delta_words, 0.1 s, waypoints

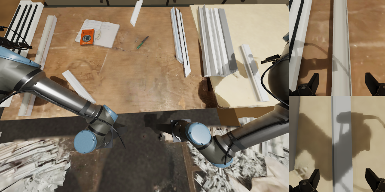R 987 608 461, 0 98 21, 100 1 -2, 87. L -910 627 569, -4 86 51, 100 0 8, 88. Camera 737, 3 96 28, 100 -3 0

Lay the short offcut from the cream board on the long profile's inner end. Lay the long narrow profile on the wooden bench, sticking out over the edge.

R down 50 tipnear 11 L down 60 tipnear 6 tipright 1
